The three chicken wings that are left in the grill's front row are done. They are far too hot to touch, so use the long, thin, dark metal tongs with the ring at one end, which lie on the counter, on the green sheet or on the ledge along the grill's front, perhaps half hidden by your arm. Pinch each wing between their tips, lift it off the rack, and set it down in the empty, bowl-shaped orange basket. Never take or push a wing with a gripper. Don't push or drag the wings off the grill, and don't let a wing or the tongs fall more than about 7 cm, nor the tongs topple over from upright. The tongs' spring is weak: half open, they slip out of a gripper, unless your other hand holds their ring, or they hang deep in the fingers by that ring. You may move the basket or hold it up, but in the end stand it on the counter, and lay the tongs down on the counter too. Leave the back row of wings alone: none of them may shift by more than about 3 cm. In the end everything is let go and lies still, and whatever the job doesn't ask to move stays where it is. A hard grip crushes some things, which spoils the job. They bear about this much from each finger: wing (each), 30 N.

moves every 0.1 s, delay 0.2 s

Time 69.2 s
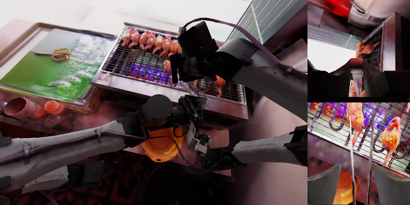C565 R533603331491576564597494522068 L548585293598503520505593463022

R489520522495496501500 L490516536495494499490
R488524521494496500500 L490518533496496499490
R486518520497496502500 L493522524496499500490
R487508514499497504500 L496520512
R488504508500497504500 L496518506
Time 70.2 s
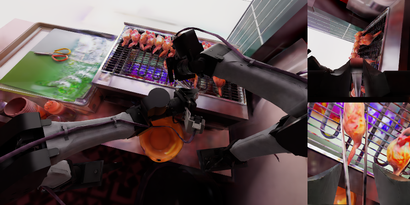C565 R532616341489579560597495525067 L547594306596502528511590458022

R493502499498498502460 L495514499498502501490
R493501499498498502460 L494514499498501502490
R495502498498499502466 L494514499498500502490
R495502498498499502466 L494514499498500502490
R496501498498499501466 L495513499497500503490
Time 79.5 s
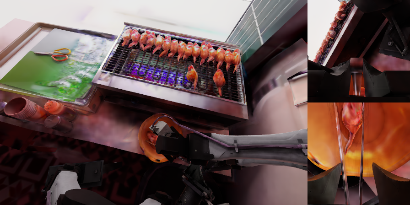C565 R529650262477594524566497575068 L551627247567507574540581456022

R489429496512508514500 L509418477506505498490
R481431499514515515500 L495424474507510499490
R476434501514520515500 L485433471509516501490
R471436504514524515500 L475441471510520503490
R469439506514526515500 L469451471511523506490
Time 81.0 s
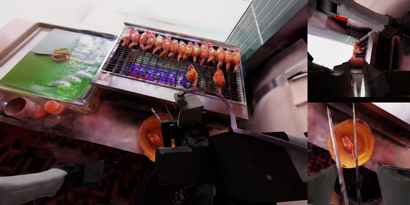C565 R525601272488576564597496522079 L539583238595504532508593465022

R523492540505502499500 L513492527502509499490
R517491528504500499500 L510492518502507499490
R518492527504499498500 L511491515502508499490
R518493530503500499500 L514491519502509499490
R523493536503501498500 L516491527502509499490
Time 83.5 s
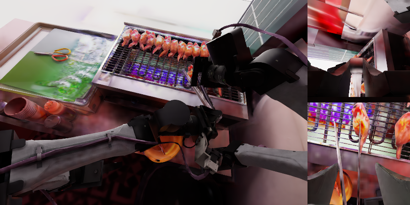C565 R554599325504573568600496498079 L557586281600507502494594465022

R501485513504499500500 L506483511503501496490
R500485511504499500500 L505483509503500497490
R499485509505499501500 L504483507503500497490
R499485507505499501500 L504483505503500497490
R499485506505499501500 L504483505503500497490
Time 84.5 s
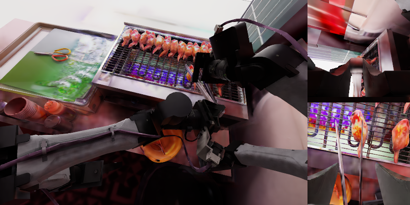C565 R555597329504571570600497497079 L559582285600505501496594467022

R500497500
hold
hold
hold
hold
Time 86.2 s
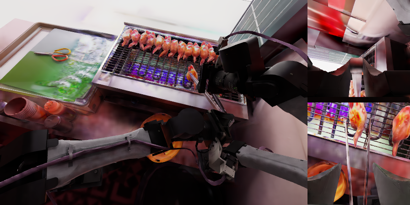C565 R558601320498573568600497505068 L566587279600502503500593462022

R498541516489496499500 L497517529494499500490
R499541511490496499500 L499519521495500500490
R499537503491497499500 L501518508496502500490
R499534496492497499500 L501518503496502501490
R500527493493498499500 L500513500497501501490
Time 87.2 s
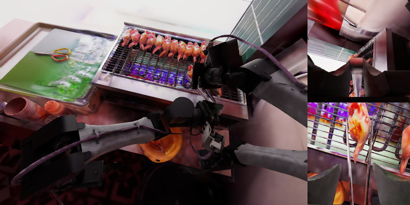C565 R557612331497577564600497508068 L566594291600500505502591458022

R500515493495499500460 L499511496497502502490
R498513494495499500467 L499511496497501502490
R499513494495499500468 L499510496497501502490
R499512494495499500468 L499510496497501502490
R498512494495499500490 L499510496497501502490
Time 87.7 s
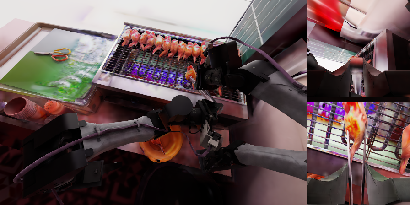C565 R558614330498577563600497507033 L566594291600498503503591458022

R498508492496498500490 L499507494498501502490
R498505490496498500490 L499504492
R497495486498497501490 L499496488499499502490
R497486481500497501490 L499489483501498503490
R496477478502497502490 L500482478502497503490
R495469479504496502490 L499475478504496502490
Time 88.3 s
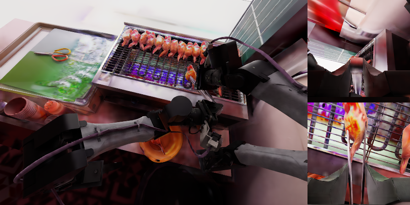C565 R558614329497578562600497507033 L566595290600500502501591458022

R495467486507496501490 L498476485505496501490
R495465493509497502490 L497476491506496500490
R496467499510498502490 L497478497507496499490
R497469503509498501490 L497480500507497499490
R498470505509499501490 L497481502506497499490
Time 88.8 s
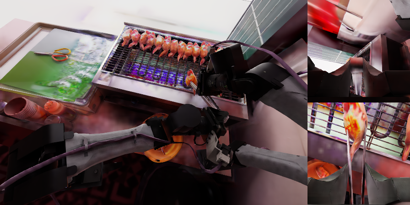C565 R557612321495581559599499510033 L567592283600503503499590456022

R498471505509499501490 L497481502506497498490
R498471505509499501490 L497481502506497498490
R498470505509499501490 L497482502506498498490
R499473505509499501490 L498483502506498498490
R500479505507499501490 L499487503504498499490
R500487503505499501490 L499491503
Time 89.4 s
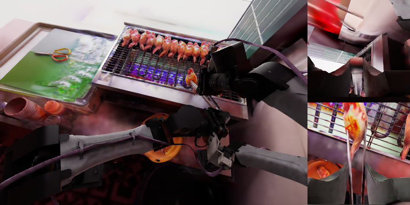C565 R557608321494578562599499511033 L567589282600503504499592460022

R499494503 L499495503
R500498502 L499497502
R500499502 L500498501
R500499502 L500498501
R500499502 L500498501
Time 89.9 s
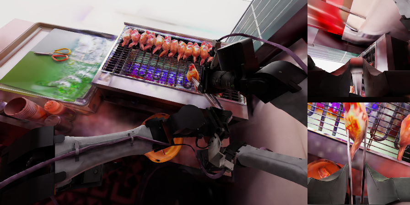C565 R557605321493576564599499512033 L567588282600503504499593463022

hold
hold
hold
hold
hold
hold
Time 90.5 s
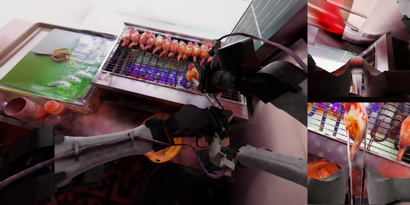C565 R556605321492576565599499513033 L567587282600502505500593462022

hold
R498499493500500500490 L499499493500499500490
R494499486499498500490 L498498486500497500490
R489498473499495500490 L495498477500494500490
R485499463498494500490 L494500468500492500490
R484502461497494500490 L493503466500492501490
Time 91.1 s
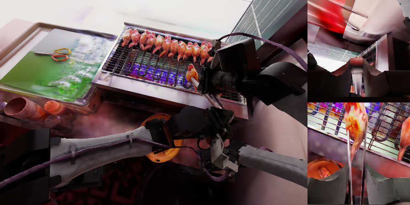C565 R555603319491575565599498516033 L567585281600501508502592461022

R483504460497494500490 L492506466500492502490
R482506460496494500490 L492508466500491502490
R482507459496494500490 L492509464500491503490
R482507458495494500490 L492509464501491503490
R481506459496494500490 L491509464501492503490
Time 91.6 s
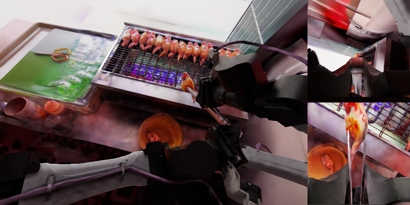C565 R549600304483574564596497529033 L565581267598499521509592461022

R482505460496495500490 L491508465502492503490
R481502461497495500490 L490507466502492503490
R481500461497495500490 L491505466503492503490
R481498462497494500490 L491503467503491503490
R480500462497493499490 L493503469502490503490
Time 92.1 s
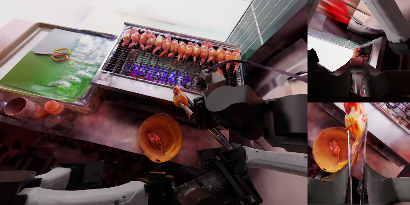C565 R541600286474576560591498542033 L562580252594500534515591460022

R481502461497493499490 L494504470502489502490
R485505467497494498490 L497506475502490502490
R492519475495492495490 L505517487500487500490
R497532482493489493490 L511525498497485499490
R502546488491487490490 L515536508495483498490
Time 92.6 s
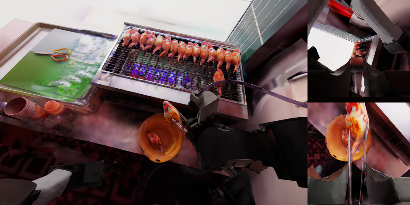C565 R534599271465577553584500555033 L558578241589500546520590461022

R506555491489486488490 L517542514493484497490
R509550494490489488490 L515538514494488497490
R510551497490490489490 L514539514494490497490
R509553498491490489490 L513541516494490497490
R510547498492492490490 L512537513496492497490
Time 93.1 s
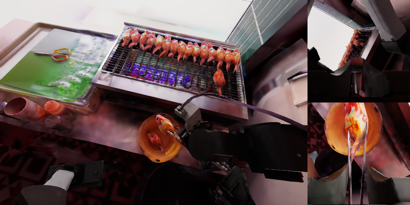C565 R532612267462584539572500570033 L561587244577499564535584459022

R510548498493495490490 L509539509497496498490
R508551499493497491490 L506544507497498499490
R508544498494499491490 L505538504
R509547498494501491490 L505543500499503501490
R508550499494503492490 L504548499500505502490
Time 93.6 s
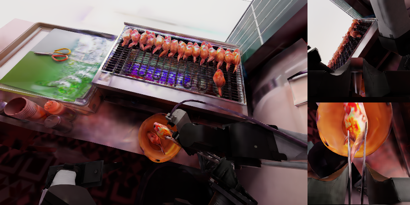C565 R533626267462588530563501577033 L562598250568500574546578458022

R510544499495503492490 L505543497501506503490
R511544497494504492490 L506544496501507503490
R510546498494504493490 L505547496502507504490
R511546498494504492490 L505547496502507504490
R512539497494505493490 L506541495502508504490
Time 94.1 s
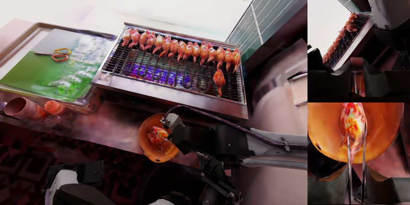C565 R532638268465590527562501579033 L560608252565499576551575457022

R512527497495505494490 L507529493503508505490
R513522497495505494490 L508524493503508505490
R514521496495505494490 L508522493502508505490
R514520496495505494490 L508521493502508504490
R514520496495505494535 L508521493502508504490
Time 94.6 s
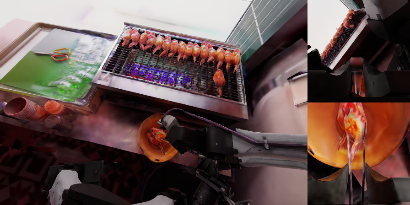C565 R531644268466590526562501579033 L560615253564499577552574458022

R514520496495505494535 L508521493502508504490
R515520495495504493529 L507520493501508504490
R516516493496502493500 L502520496502505506490
R510508495497500496500 L499513499502502505490
R506504496498499498500 L498505501502500503490
R504502497 L497500501
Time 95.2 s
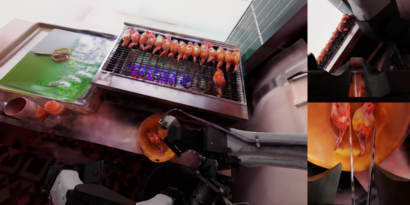C565 R533649268470592525566500575066 L562620251571500571547575453022

R504493497500499499500 L500493500502498502490
R505485497502500500500 L502486497503498503490
R505464496505501504505 L508468491504498504490
R502445497508502508505 L515447485505499503490
R494433498511505512506 L514430479505501500490
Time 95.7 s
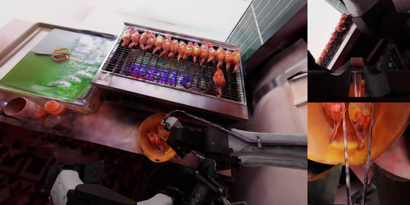C565 R539649266476594523566498575067 L562621251571503570542579455021

R488430501513508514500 L508423477506504498490
R484436502514515512500 L493423475507509497490
R480441504515520512500 L483423472507514497490
R474444506515525513500 L472430471508519499490
R473446508515527513500 L466441470509522501490
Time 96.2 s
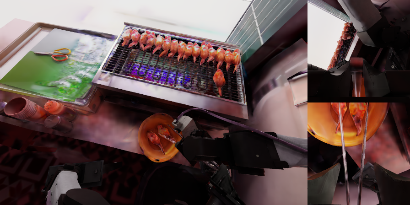C565 R541627262474591533570495571074 L565607242575503565531586459022

R470447509515529514505 L463451473510524503490
R469446509515529515505 L462455474510525503490
R472449513515527515500 L465457480509525502490
R476451516514526515500 L468457485508524501490
R492462525512521514500 L487465497506520499490
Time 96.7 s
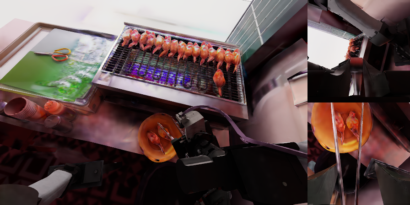C565 R535610263483583553588489545078 L551591232591503542515591462022

R506472531510516513500 L504473508505516498490
R514479530508511509500 L512483513504512499490
R523482532507508506500 L516488517503510500490
R528488533507506503500 L520486517502509498490
R533491535507505500500 L525484519501509497490
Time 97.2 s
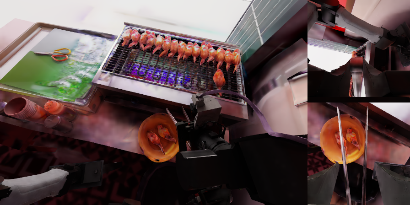C565 R535600270489577563598496522078 L549584234598504522504594465022

R523492526506501500500 L521482512501507497490
R523492526506500499500 L522478512501507496490
R526494528506501498500 L523475515501507495490
R533494532505502497500 L527475521501507495490
R524494522504499497500 L520478517501506495490
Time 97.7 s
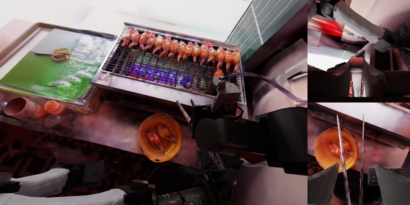C565 R546598281493575566599499511078 L556586241599506513499594465022

R524495521504498496500 L521478515501506495490
R525497524503499496500 L523476516502507495490
R532496528503500496500 L527474521502507495490
R524496519502497496500 L519476517502506495490
R524497518501496495500 L519476516502506495490
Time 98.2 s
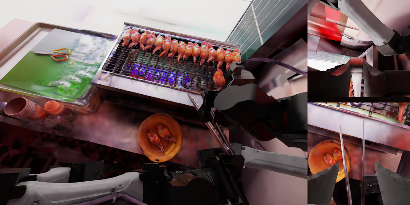C565 R556597293498573569600500502078 L565586250600506507497594465022

R525498522501497496500 L522476517502507495490
R530497526501499496500 L526475523502507495490
R521498516501496495500 L518477518502505496490
R520497517501495496500 L518477517502505496490
R523497522501497497500 L521475518502506495490
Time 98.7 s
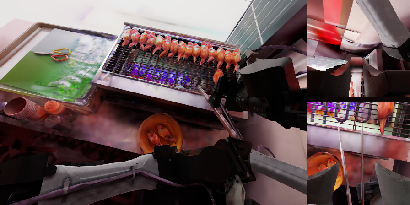C565 R568596303504572570600500495078 L573586259600506501495594465022

R529496527502499497500 L525473523502507494490
R518498517501496497500 L517477520502505495490
R515499516500495497500 L515478518503505495490
R515499517500496498500 L515476515503505495490
R517498519501498498500 L516474514503505495490
